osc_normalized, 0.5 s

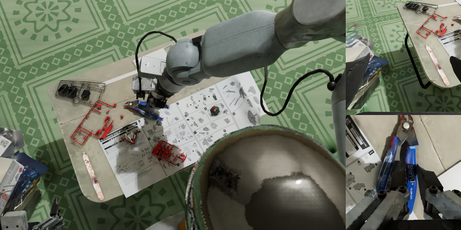R 487 8 15, 13 32 -94, 92 -39 0, 13. L 291 333 176, 77 -22 -60, -25 -97 3, 92. Camera 55 85 1160, 31 -11 -94, -33 -94 0

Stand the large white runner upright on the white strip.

[0.000, -0.010, -0.007, 0.000, 0.000, 0.000, 0.44, 0.000, 0.000, 0.000, 0.000, 0.000, 0.000, -1.00]
